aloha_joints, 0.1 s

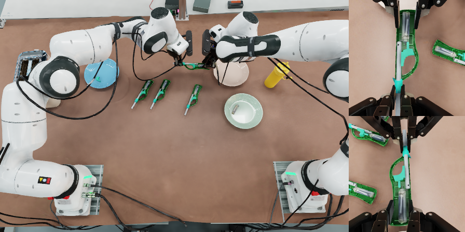R joints 15 36 19 -104 16 151 -70, 573 -106 98, 3 40 -92, 100 -8 -1, 30. L joints -7 60 -44 -76 32 129 39, 589 19 88, -1 -24 -97, -100 2 0, 11. Camera -40 44 1050, 33 1 -95, -2 -100 -2
[-0.120, 1.041, -0.760, -1.325, 0.566, 2.252, 0.679, 0.13, 0.262, 0.633, 0.334, -1.817, 0.278, 2.633, -1.214, 0.33]

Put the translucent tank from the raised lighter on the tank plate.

[-0.120, 1.041, -0.760, -1.325, 0.566, 2.252, 0.679, 0.00, 0.272, 0.633, 0.320, -1.820, 0.272, 2.639, -1.205, 0.15]
